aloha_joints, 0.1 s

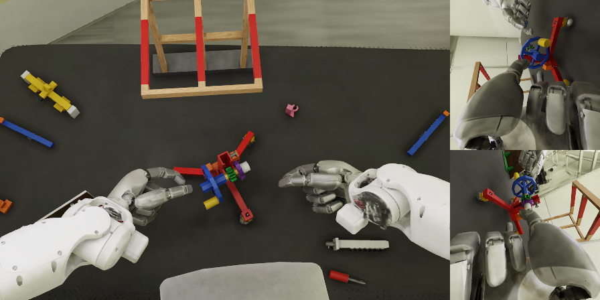R joints 95 -54 -34 100 7 0 -16, 408 -81 109, -14 96 -24, -30 19 93, 29, tips -50 -71 197, -46 -107 197, -28 -73 100, -8 -77 94, 10 -85 84. L joints 93 -71 -29 123 -12 -29 -16, 388 121 144, 15 -90 -41, 52 43 -74, 29, tips -50 73 194, -48 111 192, -28 77 99, -7 79 94, 11 85 83. Camera 170 35 1015, 32 1 -95, 2 -100 0
[1.619, -1.243, -0.506, 2.149, -0.217, -0.504, -0.283, 0.31, -0.050, 0.073, 0.194, -0.048, 0.111, 0.192, -0.028, 0.077, 0.099, -0.007, 0.079, 0.094, 0.011, 0.085, 0.083, 1.649, -0.934, -0.587, 1.740, 0.124, -0.007, -0.288, 0.31, -0.050, -0.071, 0.197, -0.046, -0.107, 0.197, -0.028, -0.073, 0.100, -0.008, -0.077, 0.094, 0.010, -0.085, 0.084]

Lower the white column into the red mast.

[1.618, -1.260, -0.504, 2.139, -0.200, -0.467, -0.277, 0.33, -0.049, 0.074, 0.194, -0.048, 0.111, 0.192, -0.028, 0.077, 0.099, -0.007, 0.079, 0.094, 0.011, 0.085, 0.083, 1.711, -1.005, -0.655, 1.795, -0.118, 0.007, -0.258, 0.34, -0.050, -0.071, 0.197, -0.046, -0.107, 0.197, -0.028, -0.073, 0.099, -0.008, -0.077, 0.094, 0.010, -0.085, 0.084]
